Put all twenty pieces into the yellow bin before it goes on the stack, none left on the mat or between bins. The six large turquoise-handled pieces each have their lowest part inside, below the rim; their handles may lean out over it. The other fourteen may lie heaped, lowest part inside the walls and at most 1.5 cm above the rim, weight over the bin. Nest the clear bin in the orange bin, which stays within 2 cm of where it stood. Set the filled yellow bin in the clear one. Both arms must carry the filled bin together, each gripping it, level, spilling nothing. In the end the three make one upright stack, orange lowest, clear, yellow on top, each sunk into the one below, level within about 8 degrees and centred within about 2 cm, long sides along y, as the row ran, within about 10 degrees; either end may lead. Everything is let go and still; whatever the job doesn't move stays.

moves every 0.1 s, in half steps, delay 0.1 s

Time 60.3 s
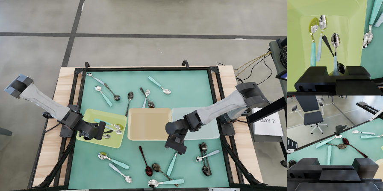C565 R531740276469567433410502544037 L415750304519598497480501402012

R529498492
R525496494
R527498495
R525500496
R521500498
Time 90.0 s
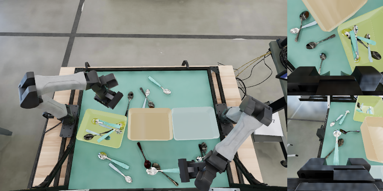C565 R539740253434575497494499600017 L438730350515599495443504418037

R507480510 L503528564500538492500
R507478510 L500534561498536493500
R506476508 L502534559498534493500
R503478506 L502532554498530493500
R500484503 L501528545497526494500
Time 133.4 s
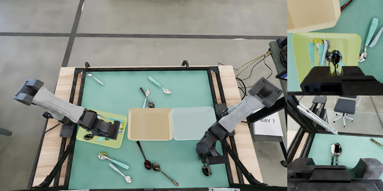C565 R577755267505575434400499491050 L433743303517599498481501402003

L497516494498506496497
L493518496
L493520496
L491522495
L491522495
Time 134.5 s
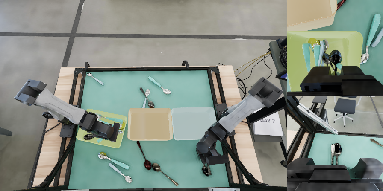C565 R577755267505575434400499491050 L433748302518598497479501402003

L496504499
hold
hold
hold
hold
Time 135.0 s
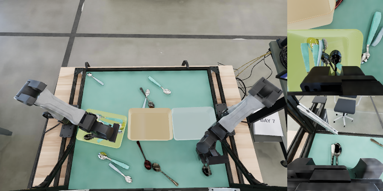C565 R577755267505575434400499491050 L432748302518598497478501402003

hold
hold
hold
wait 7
R500502500499500501460 L500498500500500500534
R500506500499500501460 L500500500500500500534
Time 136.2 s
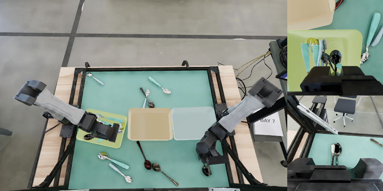C565 R577755267505575434400499491035 L432748301518598497478501402010

R500506500500500500465 L505470494500500500527
R501506501500500500487 L511442488500502500505
R504508504 L525414479
R504508504 L539428476495500487500
R504508504 L544436468495502487500
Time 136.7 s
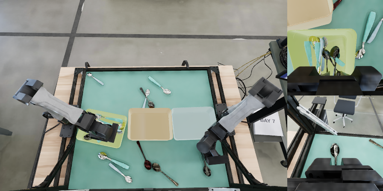C565 R577754267504574433400498492004 L433739300517598497477501403037

R504508504 L538438462498504496500
R504508504 L541444462
R506508505 L552458456498504496500
R506508505 L548474455501504499500
R506482505 L552486447501506499500
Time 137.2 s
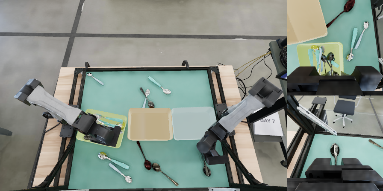C565 R577754267504574433400498492004 L439730292519598494473500404037

R506454505 L555492445501506499500
R503430503 L556502446501506499500
R483408484493500507497 L558508444501506499500
R472398477489500512497 L558512444500506497500
R475400480490500510497 L559514443500506497500
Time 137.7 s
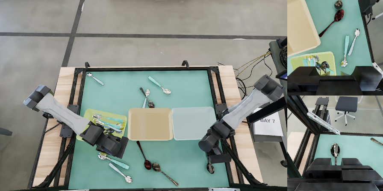C565 R580745269508576436400503491004 L448731281519598493467499405037

R483428484492500509497 L559518443500506497500
R483452484492500509497 L559520443500506497500
R488472489495500506497 L558524444500506497500
R491476492 L556528443500506497500
R491476492 L552530447500506497500
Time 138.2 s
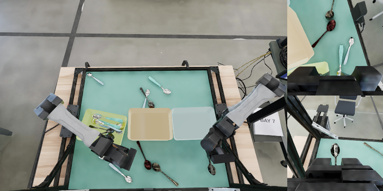C565 R579739268506575435400501491004 L457735271520598491463499407037

R490478490496500504497 L545530455
R493484493 L540526463
R497494497 L532518475
L529516478
L526516481
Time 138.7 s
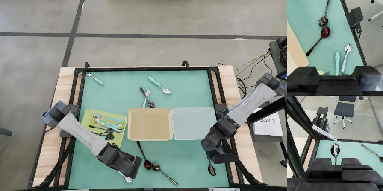C565 R577737267505574433400499491004 L463739264520598491461499408037

L528518479
L523518481
L523518481
L523518481
L525518482
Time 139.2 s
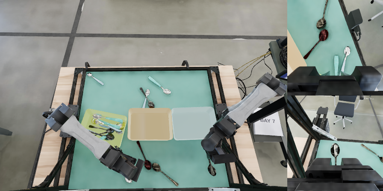C565 R577737267505574433400499491004 L465742261520598490461499408037

L522516485
L519512488
L517510491
L515508492
L515508492
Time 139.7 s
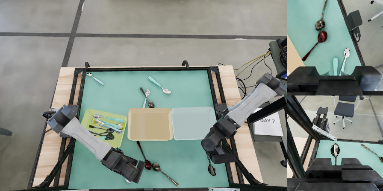C565 R577737267505574433400499491004 L466742260520598490461499408037

L515510492
L511508497
L506506500
L504502501
hold
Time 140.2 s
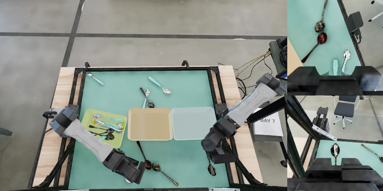C565 R577737267505574433400499491004 L468744260520598491461500408037

hold
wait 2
R479486508 L504518498
R457472517 L508534494501502501500
R435470519 L507548496
R428480518496498504497 L504554498504502504500
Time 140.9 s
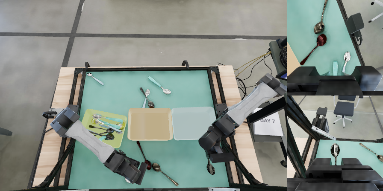C565 R572732269504575434400500494004 L469748258520597491461500408037

R431490520497498503497 L501542501
R433494522497502503497 L499534504
R431494520497506503497 L497524503503502503500
R433494522499508501497 L495520506
R433494525500510500497 L493516507
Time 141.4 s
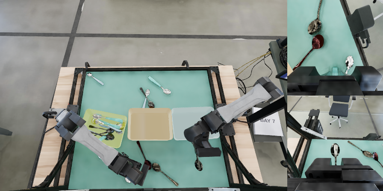C565 R558729274500574433400499499004 L470754258520598492461500408037

R431496526500514500497 L495508506
R430496525500516503497 L496504504
R433498525500518500497 L496504504
R431498526501520499497 L496504504
R430498528501522499497 L496504504
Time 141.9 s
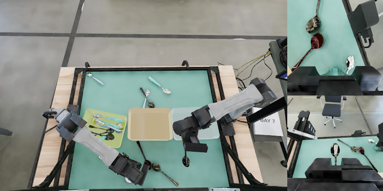C565 R543726278491574433401497510004 L470755258519598492461500408037

R430498530501524499497 L496504504
R430500533503526497497 L496504504
R427502533503528497497 L496504504
R426504535503530497497 L496504504
R426504535503532497497 L496504504
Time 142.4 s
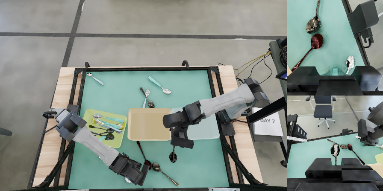C565 R529724283480573435403496524004 L470755258519598492461500408037

R426504535503534497497 L494504503
R426502535500534497497 L496504504
R428504536500534497497 L497502503
R426504538500536497497
R426504538500536497497
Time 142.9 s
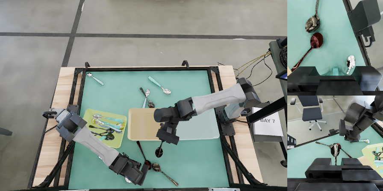C565 R514721288467572439409495542004 L470755258519598493461501408037

R426506538499536499497
R425506539499538499497
R425506539499538499497
R426506538497538500497
R425506539497538500497
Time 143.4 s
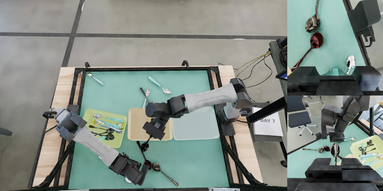C565 R499718292453569445420493560004 L470755258519598493461501408037

R428508542497538500497
R425510542497538500497
R426510543494538500497
R425508542494538500497
R425508542494538500497
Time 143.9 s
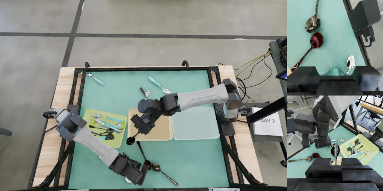C565 R485715298440565453434492575004 L470755258519598493461501408037

R425508542496536502497
R425510542496536502497
R425510545494536500497
R424510546494536500497
R425512545494534500497
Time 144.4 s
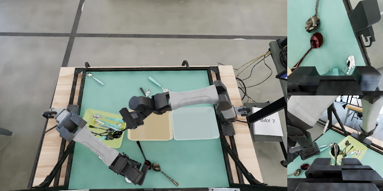C565 R470712302429560463449493586004 L470755258519598493461501408037

R428514545494534497497
R431524545496532496497
R428532545494530497497
R432548546494530497497
R436562544496528496497
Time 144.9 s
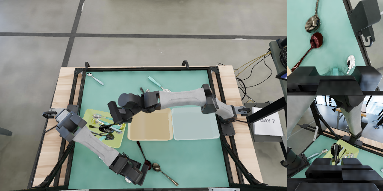C565 R455711307422556472463495593004 L470755258519598493461501408037

R452580540494528495497
R460592534496526496497
R471598531497522494497
R485614527498520490497
R494630524498516482497
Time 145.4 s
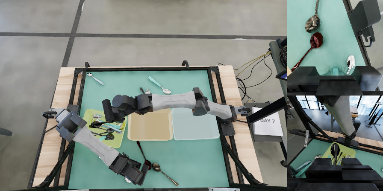C565 R446718310416551480474497597004 L470755258519598493461501408037

R501634523499512477497
R502620521499510477497
R502586521501510484497
R499564521501508487497
R495548520503508491497
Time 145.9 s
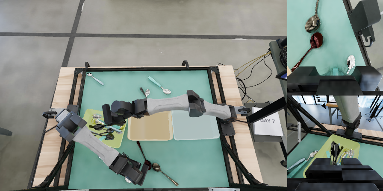C565 R446733311422559482477500597004 L470755258519598493461501408037

R494546521501506493497
R495552520501506493497
R498556520501506490497
R498556520501506490497
R498554520501506490497
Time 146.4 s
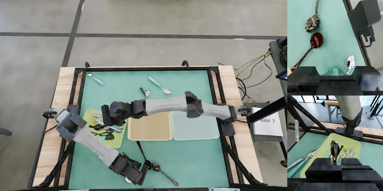C565 R445737311423561482478500597004 L470755258519598493461501408037

R498546520501506493497
R499540518503506494497
R501536520501506496497
R501534520501506496497
R501536520503506494497
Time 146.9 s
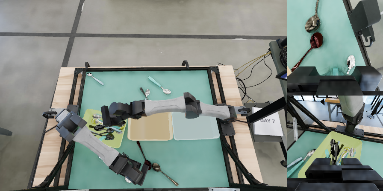C565 R445738311423561482478500597004 L470755258519598493461501408037

R502536518501506493497
R502536518501506493497
R502528513501504496497
R500510506
hold
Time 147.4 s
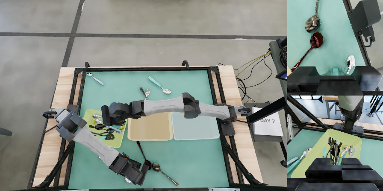C565 R445742314424563484480500598004 L470755258519598493461501408037

hold
hold
hold
hold
hold
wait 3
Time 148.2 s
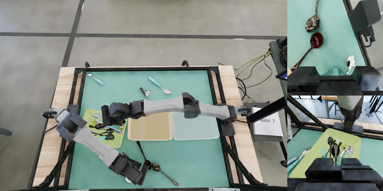C565 R445743314424563485480500598004 L470755258519598493461501408037

hold
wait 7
R501496499500500500534 L500504500500500500463
R501498499500500500534 L500508500500500500463
R507468504500500500527 L500508500500500500480
R513436510500500500505 L500508500500500500484
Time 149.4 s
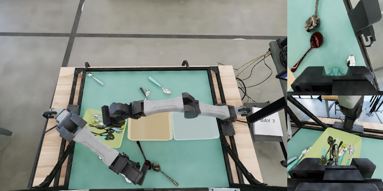C565 R446744314425564485480500598039 L470755258519598493461501408017

R515406517 L500508500500500500484
R515374531500508511500 L500506500500500500484
R517352543499514518500 L500506500
R517370541501514517500 L500506500
R523398543500516514500 L500478500
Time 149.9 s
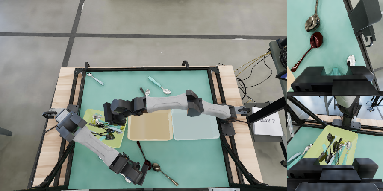C565 R452733318427567487484501599036 L470755258519598493461501408017

R534434546500518508500 L500450500
R550464552500522500500 L501428499
R553466558500524500500 L514406488494500495490
R551462562500526503500 L530388476490500488490
R550456561500528506500 L530378476487500485490
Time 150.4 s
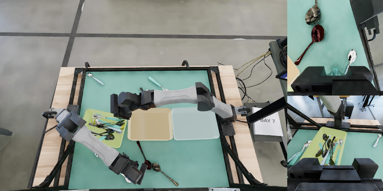C565 R461731325427569495494501600036 L466751261512599498460503408017

R549458559500528508500 L528398479488500483490
R550466558502528507500 L525424479487500485490
R551474556500530506500 L519444485490500488490
R551478559500530503500 L514454488493500490490
R551480559502532504500 L514454488493500490490
